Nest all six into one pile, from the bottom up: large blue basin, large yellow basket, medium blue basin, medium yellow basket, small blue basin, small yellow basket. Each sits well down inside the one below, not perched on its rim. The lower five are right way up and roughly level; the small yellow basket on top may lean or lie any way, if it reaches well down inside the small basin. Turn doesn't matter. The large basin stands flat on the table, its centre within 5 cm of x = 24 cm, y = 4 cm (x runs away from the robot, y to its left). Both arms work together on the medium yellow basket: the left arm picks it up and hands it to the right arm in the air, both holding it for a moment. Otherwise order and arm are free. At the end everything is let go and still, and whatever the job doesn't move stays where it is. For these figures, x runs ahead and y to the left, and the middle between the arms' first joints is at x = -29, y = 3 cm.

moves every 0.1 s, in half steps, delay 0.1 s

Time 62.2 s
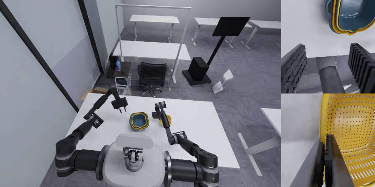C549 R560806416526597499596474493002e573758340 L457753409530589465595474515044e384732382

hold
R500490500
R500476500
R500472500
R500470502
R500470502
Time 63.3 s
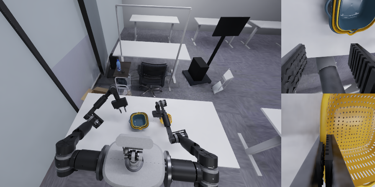C549 R560799416526597499596474493002e575755343 L457753409530589465595474515044e384732382

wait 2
R492496505500494500499e500496504
R467480515504480504499e503490510
R434460526509460507499e506482518
R406444529513442507499e508474523
R386432525515428505499e511464531
R372428510514418503499e513458535
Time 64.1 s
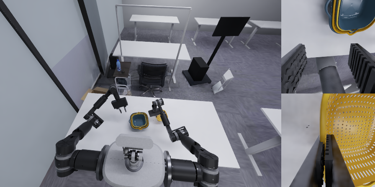C549 R540790420517597514592479533002e577750347 L457753409530589465595474515044e384732382

R367430491514410501499e516452537
R368442466512406497499e518448537
R384458445509406491499e518446539
R405472431505410487499e518444537
R428488422501418486499e517446533
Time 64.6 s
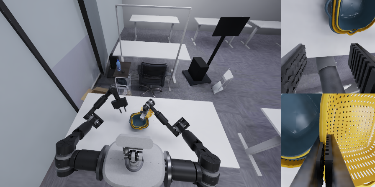C549 R507777409500596529535473590002e581738356 L457753409530589465595474515044e384732382

R453500424500428484499e517450529
R474508432498442484499e514456523
R487510449497458488499e512466517
R495506470499474494499e507480509
R499502490500490498499e504492504
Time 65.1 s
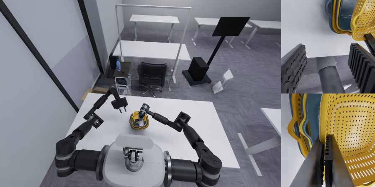C549 R500778394496597526487474596002e584729361 L457753409530589465595474515044e384732382

hold
hold
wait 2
R500510500
R498520500
R498524498
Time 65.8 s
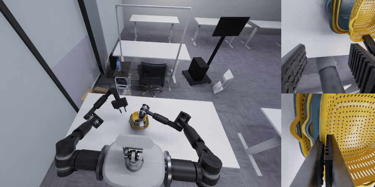C549 R499780394496597526486474595002e585729361 L457753409530589465595474515044e384732382

R500524498500498498499
R500524500
R500526500
R500526498
R500526498
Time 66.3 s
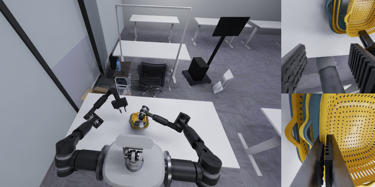C549 R499786394497597526485474595002e585732360 L457753409530589465595474515044e384732382

R500526498
R500526498
R500524498
R502524500
R502522500
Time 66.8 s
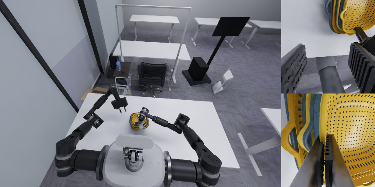C549 R499792394496597526485474595002e585734358 L457753409530589465595474515044e384732382

R500520498
R500512500500498500514
R500504502500498500513
R500500502500500500506
hold
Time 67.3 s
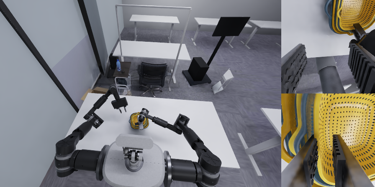C549 R499794394496596526484474595015e585735358 L457753409530589465595474515044e384732382

R502490498
R502478498
R500472498
R500470498
R500470498
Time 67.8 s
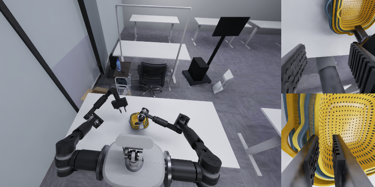C549 R499790393496597526484474595015e585733359 L457753409530589465595474515044e384732382

R500472498
R500472496500500500540
R500470496500500500540
R500482498500500502540
R500494500500500502530
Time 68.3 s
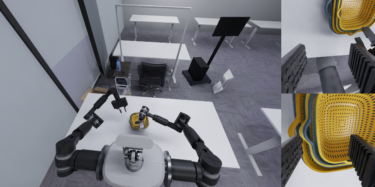C549 R499784392496597526484474595065e585731360 L457753409530589465595474515044e384732382

R500500500500500500515
hold
hold
hold
R526492516500506500500e516500500
R587470550498518500500e556500501
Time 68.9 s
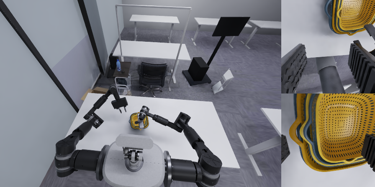C549 R500783393496597526485474595080e590730360 L457753409530589465595474515044e384732382

R667442589496534500500e604498500
R727420607498544500500e638492493
R750408597502546500500e645486484
R728414571504540500500e627482480
R654440540504528500500e585484484
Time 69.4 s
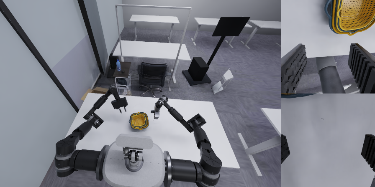C549 R552763415505597525518475595080e612729358 L457753409530589465595474515044e384732382

R566474516502512500500e535492493
R515494505
hold
hold
hold
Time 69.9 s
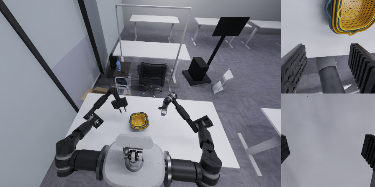C549 R561760417506597526523474594080e621728357 L457753409530589465595474515044e384732382

hold
hold
hold
hold
hold
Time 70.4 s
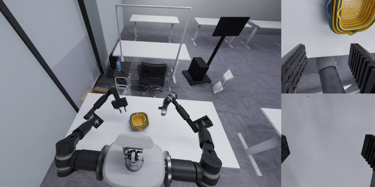C549 R561760417506597526523474594080e621728357 L457753409530589465595474515044e384732382

hold
hold
hold
hold
hold
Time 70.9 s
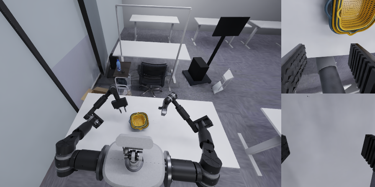C549 R561760417506597526523474594080e621728357 L457753409530589465595474515044e384732382

done
